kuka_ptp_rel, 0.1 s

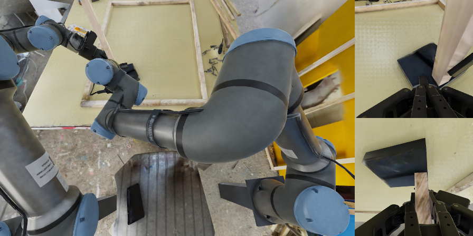R joints -28 -141 -76 -23 57 -138, 639 215 54, 68 12 -73, -18 98 0, 25. L joints -78 -137 -79 -83 46 124, 678 223 11, -19 -76 -63, -98 20 5, 0. Camera 116 -9 648, 37 -8 -93, -9 -99 5

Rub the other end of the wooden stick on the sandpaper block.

R: PTP_REL {A1 -0.18, A2 0.20, A3 -0.43, A4 0.34, A5 0.11, A6 -0.20}
R: GRIP(0.0)
